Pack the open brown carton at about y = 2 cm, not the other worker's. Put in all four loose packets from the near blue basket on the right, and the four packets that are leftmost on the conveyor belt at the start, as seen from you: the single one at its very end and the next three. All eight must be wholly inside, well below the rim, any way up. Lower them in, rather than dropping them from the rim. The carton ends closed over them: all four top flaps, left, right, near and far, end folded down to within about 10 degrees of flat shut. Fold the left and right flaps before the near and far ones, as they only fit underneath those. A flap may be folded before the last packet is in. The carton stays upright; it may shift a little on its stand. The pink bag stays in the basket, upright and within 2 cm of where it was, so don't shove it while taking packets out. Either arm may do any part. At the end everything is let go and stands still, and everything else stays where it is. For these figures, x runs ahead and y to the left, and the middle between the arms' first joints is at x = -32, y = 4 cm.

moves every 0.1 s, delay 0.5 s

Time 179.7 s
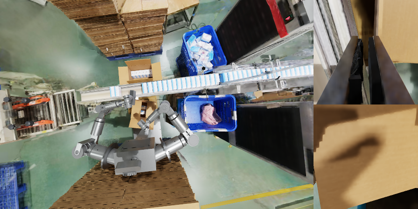C587 R470805191495599490510510599087e518703259 L433787283506600505492506401004e357729250

R499500496 L500500502
R499500497
R500499498 L500500501
R500499498499500500500e501511502 L500500502
R500500497e501514503 L500500502501500500500
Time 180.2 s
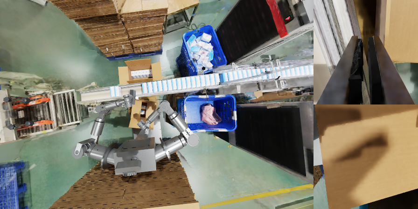C587 R470804189495599490510510599087e518706260 L433787284506600505492506401004e357729250

R500500496 L500500502
R500499498
R500499498 L500500502
R500500497e499510500 L500499502
Re500512501
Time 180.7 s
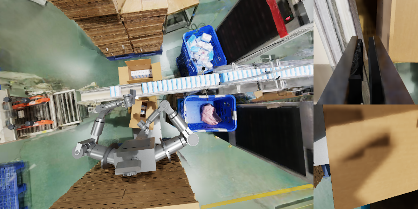C587 R470804188495599489510511599087e518710260 L433787285506600506491506401004e357729250

hold
hold
hold
hold
R500506501 L500505500
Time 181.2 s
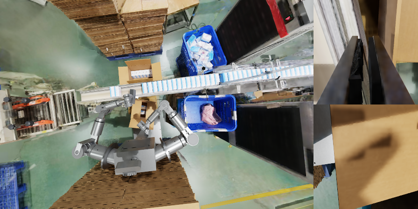C587 R470804187495599489510511599087e518713260 L433787286506600506492507401004e357729250

R500512501501500499500 L500511500
R501513501 L500512499
R502513500501500499500 L500512499
R502514501e498519498 L500512499500500501500
R501514501501499499500e499521499 L500512499
R501513499501499499500 L500512499
R501513500502500499500 L500512499499500501500
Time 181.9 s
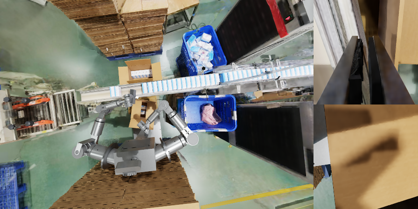C587 R470808187496599490510511599087e517716260 L433790286506600506491507401004e357731249

R501509500 L500508500
R501498503e504511503 L500505495
R501490507e507507505 L499504489499500501500
R500489507 L498504487
R500489508501500500500 L499504488499500501500
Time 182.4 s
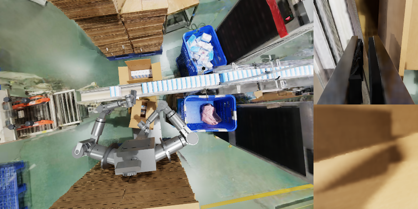C587 R470816188498600493510507599087e517722259 L433796285505600506491506401004e357734249

R500492506 L499504492
R500492506501500500500 L500504491499500500500
R501490508e505501503 L499504488498500501500
R501489508501500500500e505502504 L498504488
R501489507 L499504488499501501500
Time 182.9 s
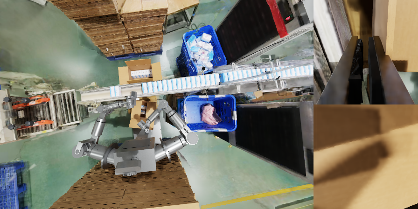C587 R471812191498600494510507599087e518724260 L433799280503600504491504401004e357736249

R500493506501500500500 L499503491
R500496508 L499506492
R501497510501500500500 L499509491499500500500
R501497511 L499509490
R501497511502500500500 L499509489499500501500
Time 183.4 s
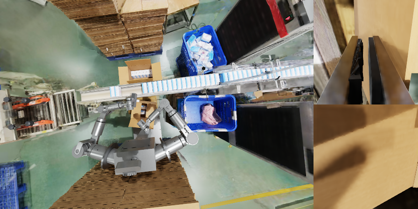C587 R471806195498600495510505599088e520722262 L432801274502600502490502401004e356738248

R501497511 L499509489
R501497511e508502505 L499509490
R501497511501500500500e508502505 L499509490499500501500
R501497510 L499509489
R501497507 L499506493
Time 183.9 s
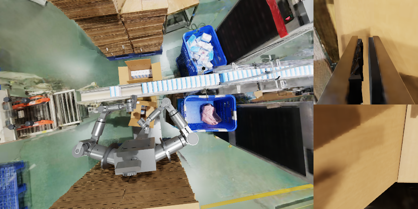C587 R472804200498600498510503599088e523719264 L432805269501600500489500401004e355741248

R501499509 L499506495499500500500
R501500513501500500500 L500508494
R502500514 L499508493
R502500514 L499508493499500501500
R501499514501500500500 L499509493
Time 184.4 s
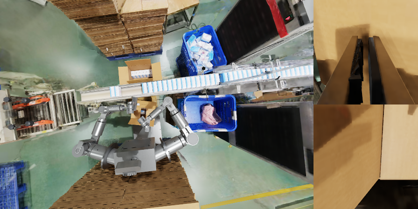C587 R472803205498600499510501599088e527719266 L431809264500600499489499401004e355745247

R501499513 L500508492
R501500513501500499500 L499508493
R501500513 L499508494
R501502512 L499507495
R502504513501500500500 L499507495
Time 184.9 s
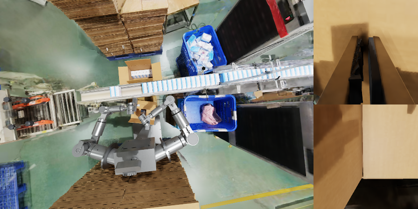C587 R473803212498600500510500599088e531718268 L431813261499600498488498401004e354748246

R502505513 L500507495499500501500
R501505513 L500507496
R501505513501500499500 L500507496
R502505512e504497502 L499508495
R502505512 L499508495
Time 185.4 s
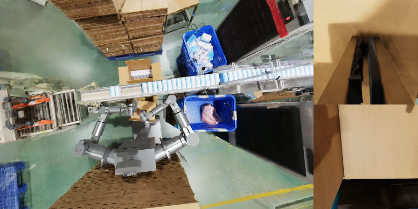C587 R474803219499600502511498599088e534717270 L431817257499600498488498401004e353750246

R502505513 L499507495
R501503508 L500504497
R501504507501500500500 L500496501
R501507509 L500489502
R501508510 L501486503
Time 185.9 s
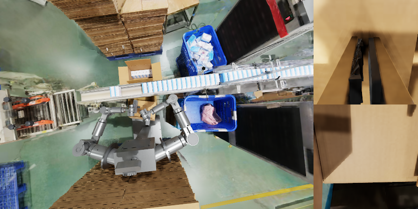C587 R475806226500600503510497599088e537717272 L431821255498600497488497401004e353752245

R501508510501500499500 L501486503
R502508510 L501487503
R501508510 L501487503
R501509510 L501487503501500499500
R502509510501500500500 L500486503e498488504
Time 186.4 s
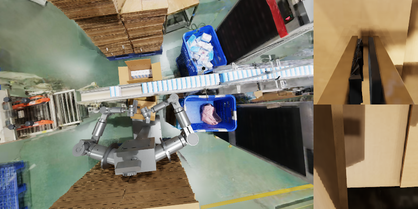C587 R475809231500600504511496599088e540718273 L431818255498600497488497401004e353752245

R501505507 L500491502e499490503
R501505505 L500493505501499500540
R501508506 L500491508501499500540
R501508507 L500489509501500500540
R501508507501500499500 L500489509501500499526
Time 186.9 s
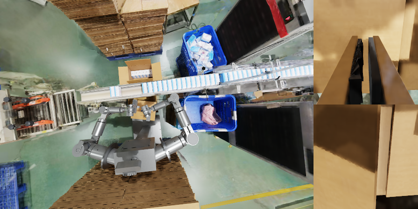C587 R476814237500600505511495599088e542720274 L431811256499600497488497401004e354747247

R501509507 L500489509501499499507
R501509507 L500490508
R501508507 L501490508
R501508506 L500490508
R501505503 L500494505
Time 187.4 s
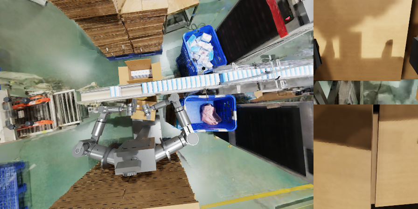C587 R476817241501600506511494599088e544722274 L431806260500600499489499401069e354743248

R500495501 L500494505501500499500
R500488501e500488501 L500492506
R499486501 L500492507
R499486501 L500491507501500500500
R499487500 L500491508
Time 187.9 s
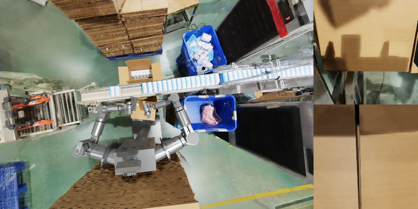C587 R476821244501600506511493599088e544724274 L431801264500600500490500401070e354739249

R499487500499500501500 L500491508501499499500
R499486500 L500491507
R499487501 L500492507
R499493500 L500496504
hold
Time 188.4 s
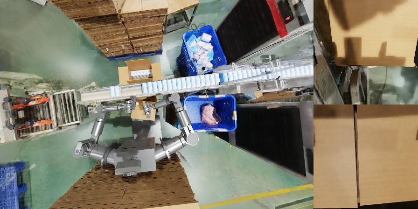C587 R476814244501600506511493599088e545719274 L431797268501600501490501401070e354736249

hold
hold
hold
hold
hold
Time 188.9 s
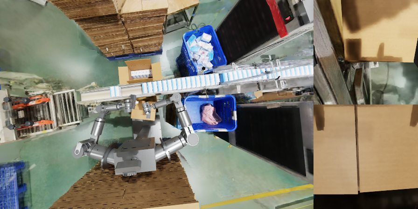C587 R476810244500600506511494599088e545716275 L431793270502600502490502400070e354734250

hold
hold
hold
hold
hold
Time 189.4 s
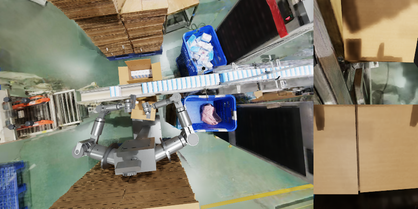C587 R476810244500600506511494599088e545716275 L431793270502600502490502400070e354734250

hold
hold
hold
hold
hold
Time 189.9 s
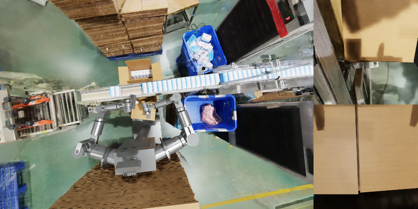C587 R476810244500600506511494599088e545716275 L431793270502600502490502400070e354734250

done
